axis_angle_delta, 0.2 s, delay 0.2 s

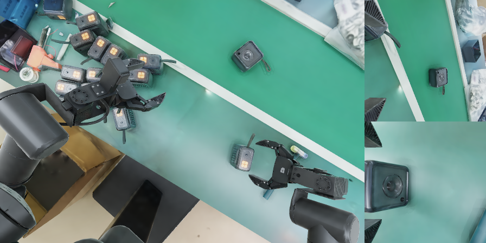R 371 -132 67, -27 46 -85, -86 -51 -1, 108. L 347 285 183, 75 -18 -64, -21 -98 2, 108. Camera 296 127 749, 1 2 -100, 69 -72 -1

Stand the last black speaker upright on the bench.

right position: 1.3 -2.4 3.3; rotation: -0.36 -0.77 0.52 7.3; gripper: 10.8
left position: 4.6 -2.4 -1.5; rotation: 0.33 0.91 0.24 1.1
